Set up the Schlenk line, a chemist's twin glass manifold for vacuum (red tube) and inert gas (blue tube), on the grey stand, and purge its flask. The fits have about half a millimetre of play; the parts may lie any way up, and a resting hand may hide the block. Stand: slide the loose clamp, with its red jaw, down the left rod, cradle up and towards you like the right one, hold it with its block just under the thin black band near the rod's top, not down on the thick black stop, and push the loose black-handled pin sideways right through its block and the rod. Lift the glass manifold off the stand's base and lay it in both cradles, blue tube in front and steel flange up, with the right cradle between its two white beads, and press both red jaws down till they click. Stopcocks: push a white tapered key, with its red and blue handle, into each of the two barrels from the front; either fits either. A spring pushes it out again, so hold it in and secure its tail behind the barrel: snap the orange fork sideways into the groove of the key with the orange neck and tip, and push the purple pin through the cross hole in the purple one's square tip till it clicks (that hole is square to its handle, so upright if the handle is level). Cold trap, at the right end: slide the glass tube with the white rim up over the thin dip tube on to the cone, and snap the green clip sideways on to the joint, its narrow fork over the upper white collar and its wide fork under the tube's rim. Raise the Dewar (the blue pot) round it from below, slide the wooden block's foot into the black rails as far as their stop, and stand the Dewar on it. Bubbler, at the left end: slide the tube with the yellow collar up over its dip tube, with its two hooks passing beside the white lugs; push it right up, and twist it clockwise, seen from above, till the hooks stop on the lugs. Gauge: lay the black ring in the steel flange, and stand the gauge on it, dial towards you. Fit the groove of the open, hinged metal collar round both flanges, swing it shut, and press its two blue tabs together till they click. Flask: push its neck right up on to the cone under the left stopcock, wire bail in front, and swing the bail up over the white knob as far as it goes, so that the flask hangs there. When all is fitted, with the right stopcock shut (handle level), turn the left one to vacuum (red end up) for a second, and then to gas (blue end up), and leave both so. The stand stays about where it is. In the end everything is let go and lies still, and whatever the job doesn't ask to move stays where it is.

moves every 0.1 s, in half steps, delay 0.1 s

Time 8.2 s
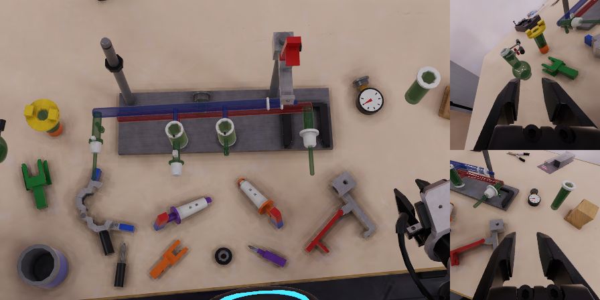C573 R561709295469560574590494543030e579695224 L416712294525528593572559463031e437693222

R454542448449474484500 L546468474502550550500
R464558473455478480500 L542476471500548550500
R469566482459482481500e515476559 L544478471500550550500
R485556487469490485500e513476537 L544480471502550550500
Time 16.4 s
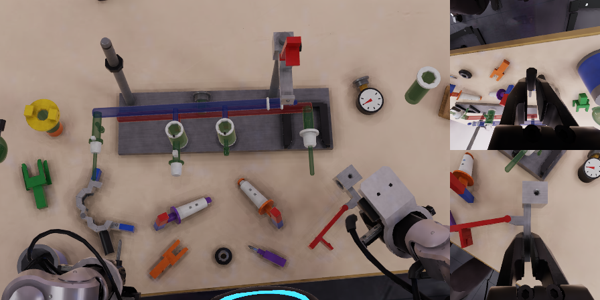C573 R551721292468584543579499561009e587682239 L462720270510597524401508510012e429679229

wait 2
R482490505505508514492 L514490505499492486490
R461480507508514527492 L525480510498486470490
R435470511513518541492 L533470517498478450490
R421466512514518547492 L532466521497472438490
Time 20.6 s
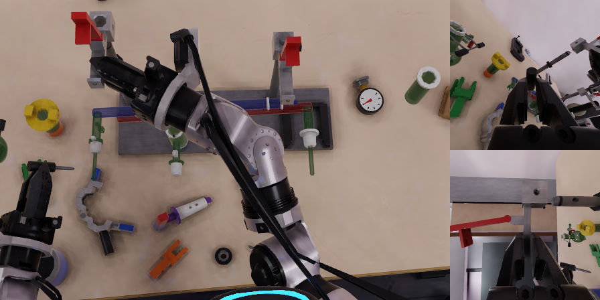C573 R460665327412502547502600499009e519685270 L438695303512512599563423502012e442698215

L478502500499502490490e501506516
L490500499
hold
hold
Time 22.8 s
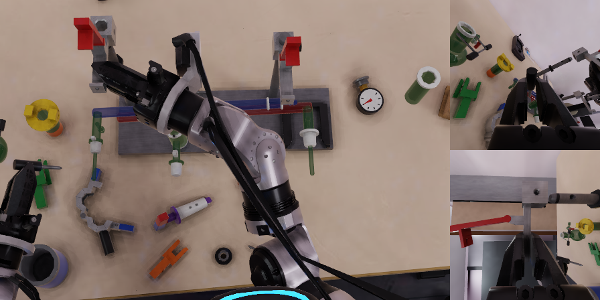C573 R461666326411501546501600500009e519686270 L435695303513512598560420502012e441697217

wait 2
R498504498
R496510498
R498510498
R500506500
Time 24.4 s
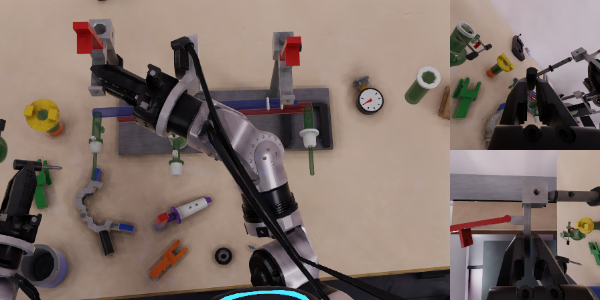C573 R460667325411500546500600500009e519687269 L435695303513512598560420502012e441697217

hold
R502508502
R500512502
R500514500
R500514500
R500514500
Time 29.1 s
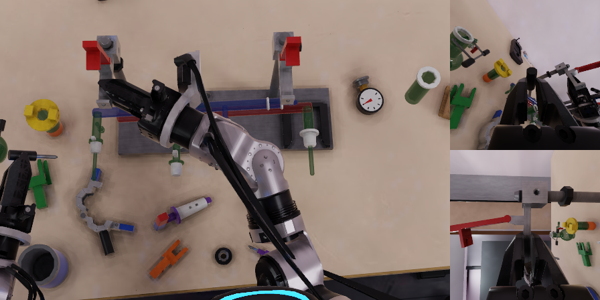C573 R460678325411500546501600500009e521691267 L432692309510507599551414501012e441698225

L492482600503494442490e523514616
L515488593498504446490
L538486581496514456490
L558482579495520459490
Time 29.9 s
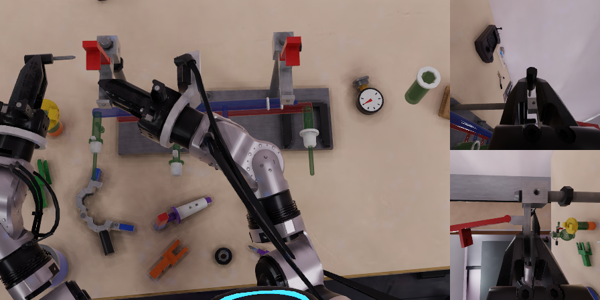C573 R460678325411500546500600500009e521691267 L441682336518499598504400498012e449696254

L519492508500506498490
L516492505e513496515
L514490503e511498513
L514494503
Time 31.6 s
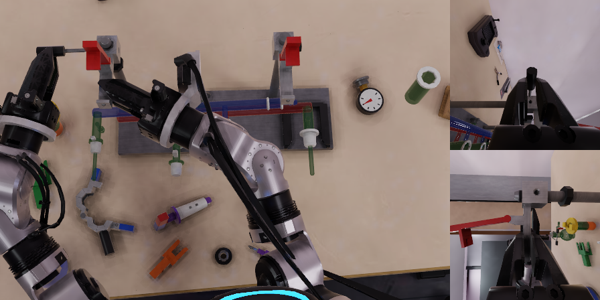C573 R460678325411500546500600500009e521691267 L444681338522499598502400498012e452696258

L514498499
L508500499e517502511
L504500498e515500511
hold
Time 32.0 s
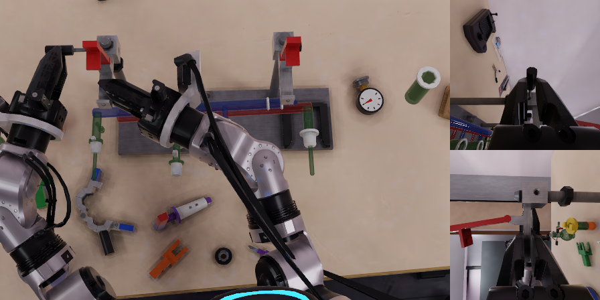C573 R460678325411500546500600500009e521691267 L448680338525497597500400497012e454696259

L494504498
L498504500
hold
hold
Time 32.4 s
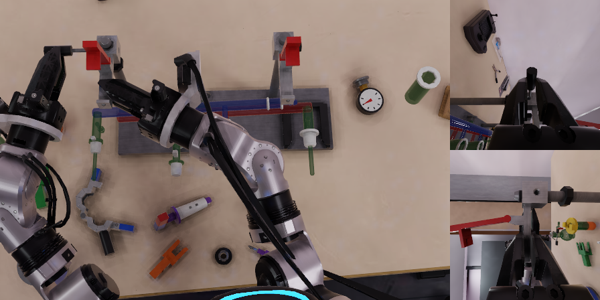C573 R460678325411500546500600500009e521691267 L447681338523498597501400498012e454696259

L502504500500502500490
L506506500500504500490
L506504500
hold
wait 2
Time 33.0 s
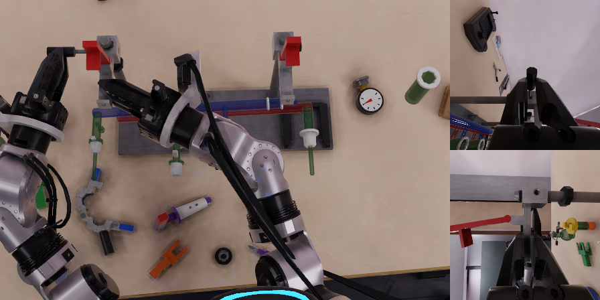C573 R460678325411500546500600500009e521691267 L447681338525498597500400498012e454696259

L498498500
L496496500500500502490
L498496500
hold
hold
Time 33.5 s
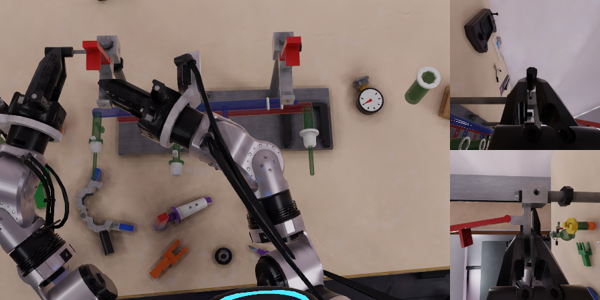C573 R460678325411500546500600500009e521691267 L447681338525499597501400498012e454696259

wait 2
L502496500
L504496500
L504498500
Le511502507
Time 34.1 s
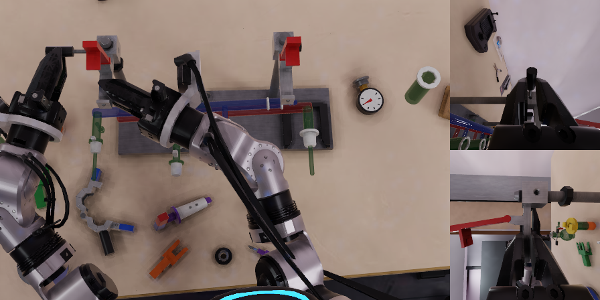C573 R460678325411500546500600500009e521691267 L447681338525499597502400498012e454696259

Le509500507
hold
L498504500
hold
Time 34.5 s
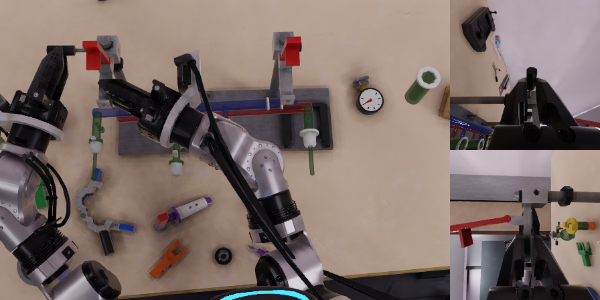C573 R460678325411500546500600500009e521691267 L448680338525498597501400498012e455696260

L498504500500498498490
L498506500
hold
Le509500507
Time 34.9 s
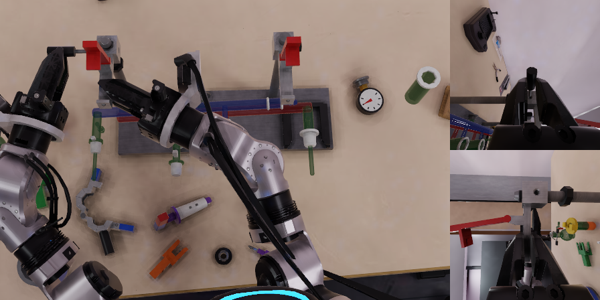C573 R460678325411500546500600500009e521691267 L447681338525498597501400498012e455696260

Le509500507
hold
hold
hold
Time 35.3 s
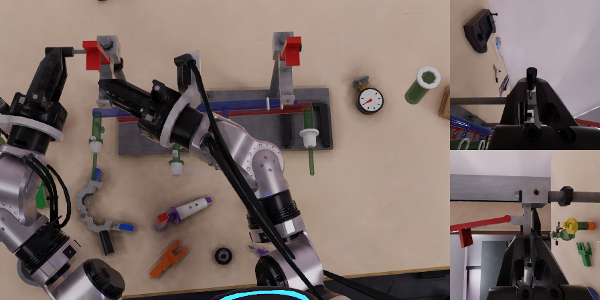C573 R460678325411500546500600500009e521691267 L447681338524498597501400497012e457696261

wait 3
L506498500
L512498501
L514496499
L514496499
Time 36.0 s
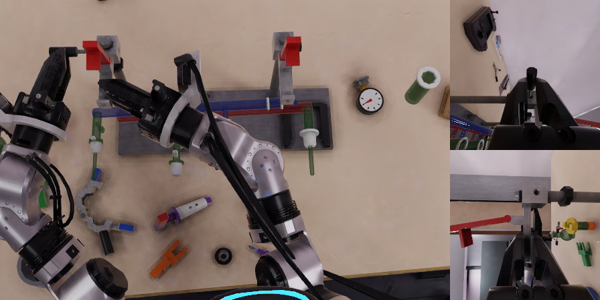C573 R460678325411500546500600500009e521691267 L448681338524498597500400498012e458697261

L516498499e527500512
L516500499e529498514
L508500499
hold
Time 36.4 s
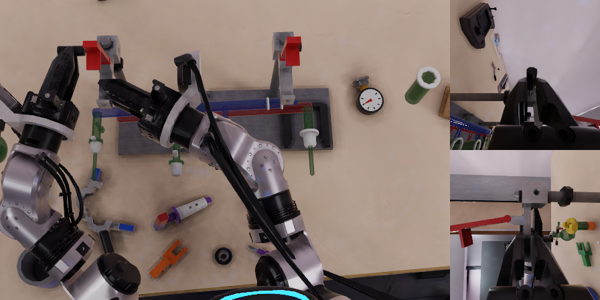C573 R460678325411500546500600500009e521691267 L451681338524497597499400497012e461697263

hold
hold
L508500501
L514500501
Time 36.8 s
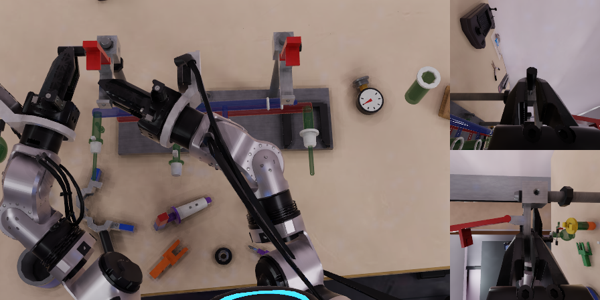C573 R460678325411500546500600500009e521691267 L451681338524498597500400498012e462697263

L512500501
L512500501
L514500501
L512500501
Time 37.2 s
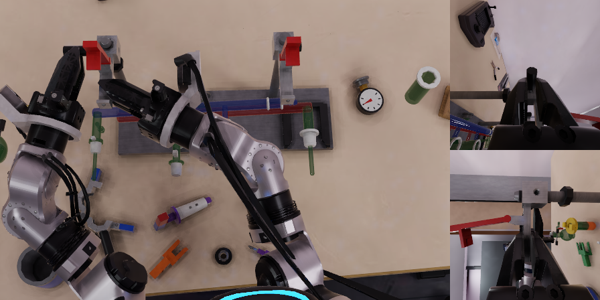C573 R460678325411500546500600500009e521691267 L453681338524498597500400497012e464697263

L514500501e519498508
L518500501e521498508
L514502501
L510500501
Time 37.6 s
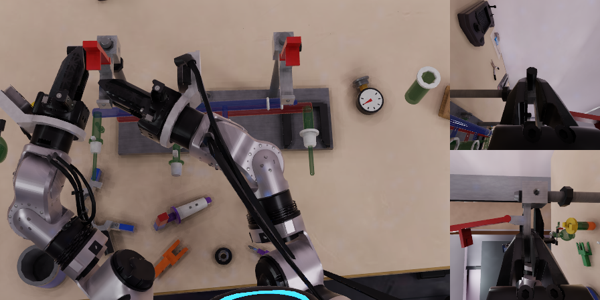C573 R460678325411500546501600500009e521691267 L455681338524497597500400497012e466697264

L504500500
L504500500
L504500500
L506502500
L504500500
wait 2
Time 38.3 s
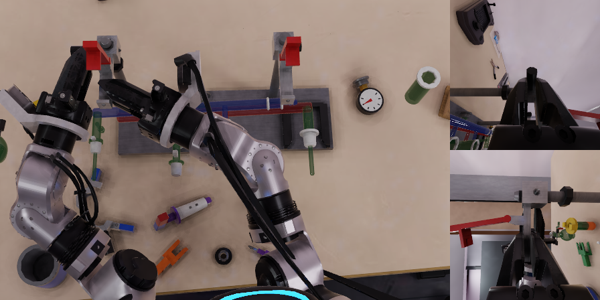C573 R460678325411500546501600500009e521691267 L455681338524497597500400497012e467697264

hold
R500502500500498500514 L500500500500500500514
R500500500500500500512 L500500500500500500512
R500500500500500500509 L500500500500500500509
hold
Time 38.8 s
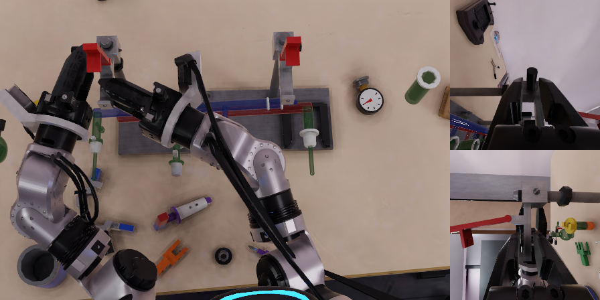C573 R460678325411500546501600501019e522691268 L455681338524498597500400498023e467697264

hold
hold
R517498507 L493500481500500500508
R535498515 L489502461500500500508
R555492518500498498500 L485502441504500504500
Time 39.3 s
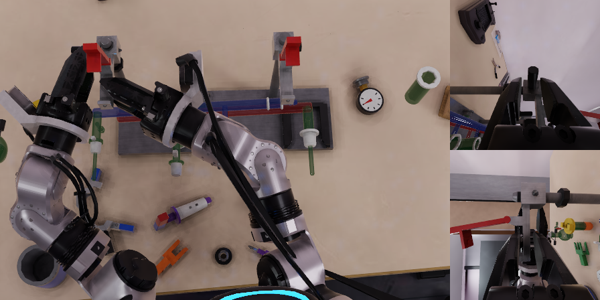C573 R463678326411501546502600501020e523691268 L455682335524499597501400499030e467699262

R561490517502498496500 L485504433506502506500
R553482492512500475500 L502522450514508529500
R539476469524504456500 L521538468524514550500e483524463
R549488460533512444500 L534554481525514564500
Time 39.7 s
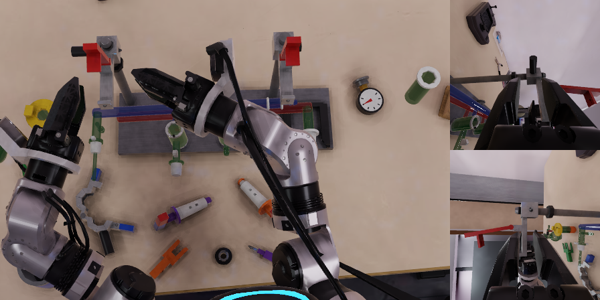C573 R473677327413512548517598506020e527692269 L454685326528494596515402490031e465703256

R561508463537516441500 L543558485523516568500
R577524466539520443500 L543550487524514570500
R585530471541522443500e515538469 L543540489526514570500
R594534477540526447500e520538470 L543532491529516568500
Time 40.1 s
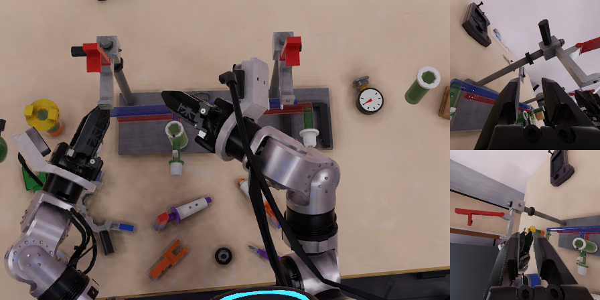C573 R483680321424528559547586520020e528697266 L461694323539496592546415476031e461707249

R600534484538528449500 L543528491531516569500
R615538489534530449500 L539526491529518568500
R619534487534526449500 L537524491529518568500
R625530490530526452500 L531520492525518564500
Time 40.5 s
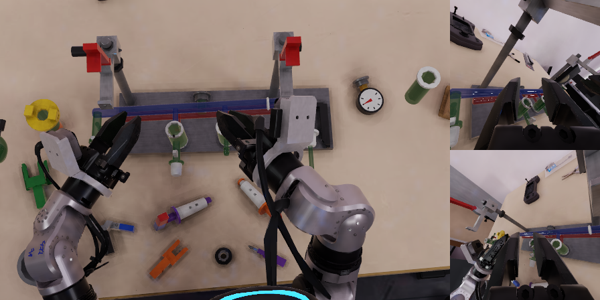C573 R505688318449534579578557526020e537704259 L470700322553500585573449454031e457707242

R627526492528524456500 L529520494523518562500
R633520493523524460500e604516454 L526518496521520564500
R637516493521524464500e613506445 L526520496519522566500
R629504492520520470500 L526518498519524566500
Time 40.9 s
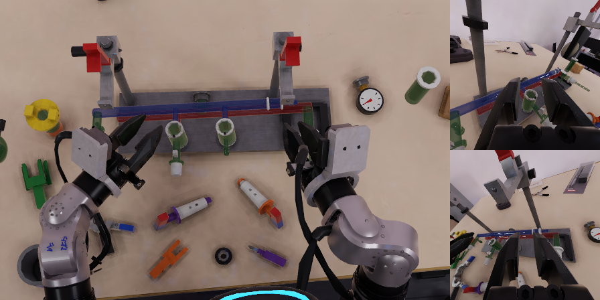C573 R528694316469533589593529521020e553707251 L477704321564512576577485438031e452705243

R621496494522518476500 L524516500517524566500
R633488493522520474500 L522514504515526567500
R643484489524522472500 L522514506511526567500
R625480490524520476500 L521512510509526567500
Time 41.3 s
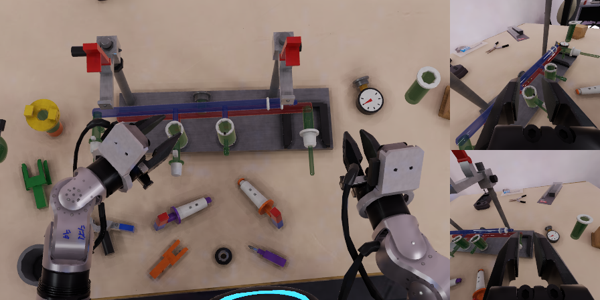C573 R546694314480528594597515517020e566706240 L482706320569530566565516426031e448700246

R601478490524518480500 L517512511505522567500
R577478494519514485500 L513512515501520564500
R565484495513512487500 L509512517499518562500
R544490498509510491500 L506510525497516564500
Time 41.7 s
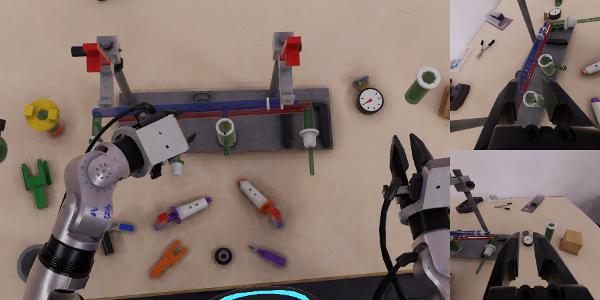C573 R561692312488517598599503512020e572703230 L489707322562558553535541416031e447691257

R532496499503508492500e513488485 L502512528493514568500
R524498498500508494500e513488489 L494508530491508557500
R520504498498506498500 L488510525492504546500
R516504497 L488504521496500530500
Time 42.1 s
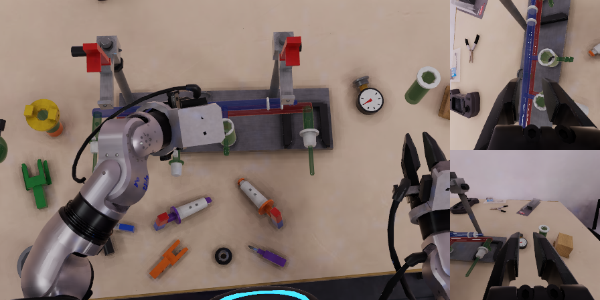C573 R563691312490515598599500510020e573702228 L491709326542579544509545411031e450682267

R516504497 L490498519498498522500
R514500497 L491492515501498510500
R510500499 L491488513
R506500500 L493484511504496498500
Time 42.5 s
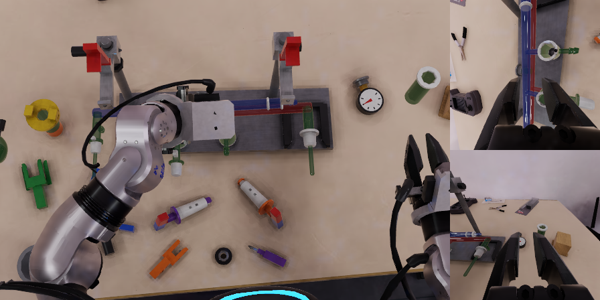C573 R564691312492516598600500509020e573702228 L490711326534585541503543410031e453679270

L493482513504494496500
L495482514506494496500
L497484512504496496500
L500488506
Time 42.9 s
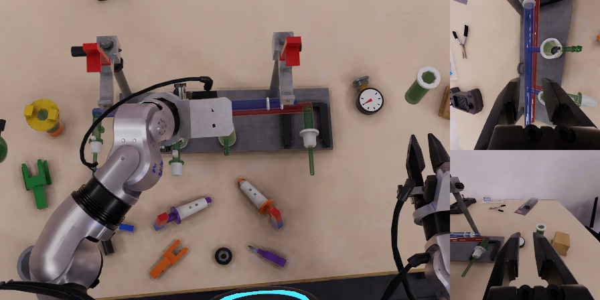C573 R565691312492516598600500508020e573702227 L489710327534584542505543410031e453679270

L502494504
hold
hold
hold
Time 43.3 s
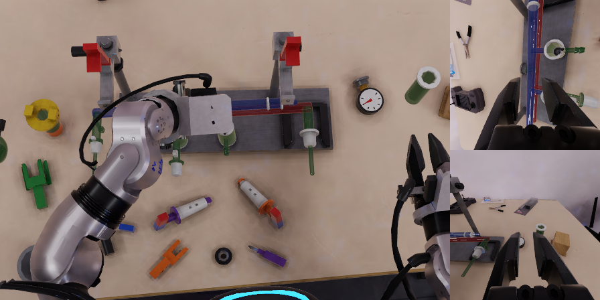C573 R565691312492516598600500508020e573702227 L489709328534584543505544410031e454679270

hold
L503514508502500502500
L505528514
L505534518504500502500
L499526510
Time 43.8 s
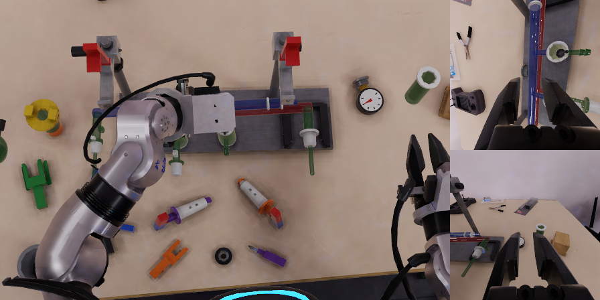C573 R565691312492516598600500508020e573702227 L490712330534583544505545411031e455680270

L500522506
L502522504
L504524506
L502524504
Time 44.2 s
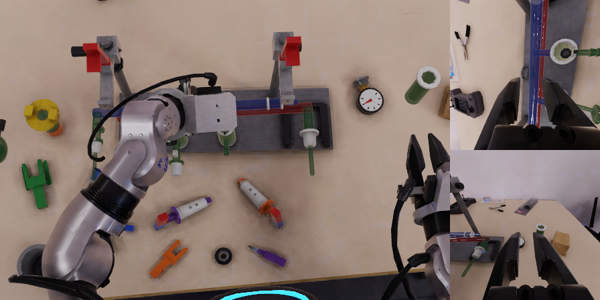C573 R565691312492516598600500508020e573702227 L491714331534583545505546411031e456681271

L500518502
L500518502
L502520502
L502518502
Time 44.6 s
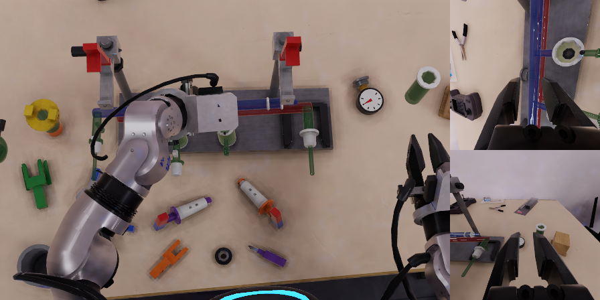C573 R565691312492516598600500508020e573702227 L491717332534583545505546412031e457682271

L500512500
L500508498
L500506498
L500506498
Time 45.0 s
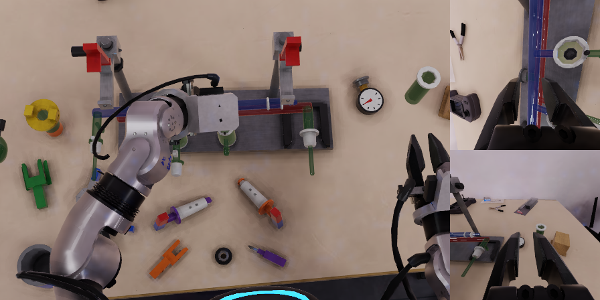C573 R565691312492516598600500508020e573702227 L491718333534583545505546411031e458682271

L500506498
L500504498
hold
hold
L502502498
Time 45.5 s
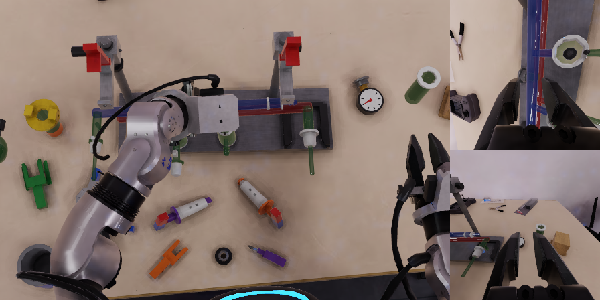C573 R565691312492516598600500508020e573702227 L491719332533583545505546411031e458682271

L502504498498498500500
hold
hold
hold
hold
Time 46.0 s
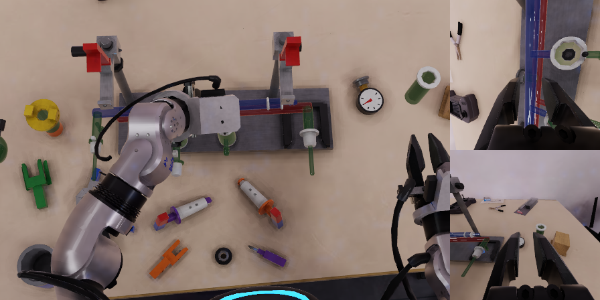C573 R565691312492516598600500508020e573702227 L492719332533583544505545411031e458682271

L500498500500500500470
L500498500500500500470
L500498500500500500485
L500498500500500500485
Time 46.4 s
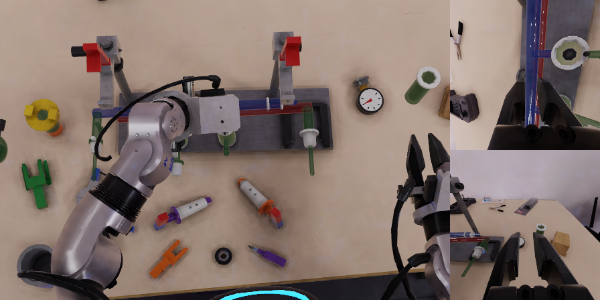C573 R565691312492516598600500508020e573702227 L492719332533583545506545411016e458682271

L500498500500500500485
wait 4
L500484500
L500468500
L500446502
L504426506
L506444506506500498490
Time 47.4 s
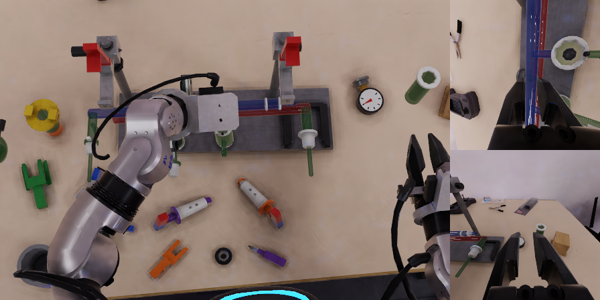C573 R565691312492516598600500508020e573702227 L491715331531585543505543410016e458680271

L506466506
L504484506
L503484508504500496490
L503484508506500496490
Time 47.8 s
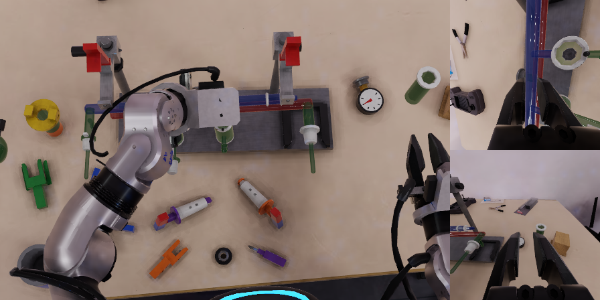C573 R565691312492516598600500508020e573702227 L491711331531585543505543410016e457678272

L503484510506500496490
L501486508506500498490
L502490506
L500496504
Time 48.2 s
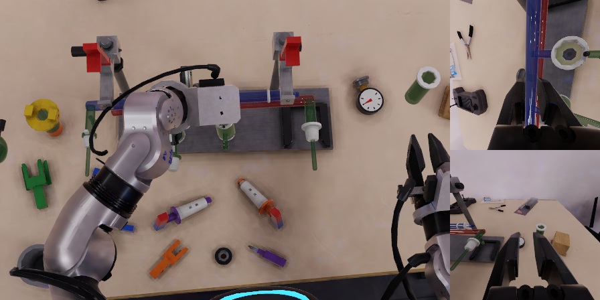C573 R565691312492516598600500508020e573702227 L491710332532584544505545411016e457678272

hold
hold
hold
hold
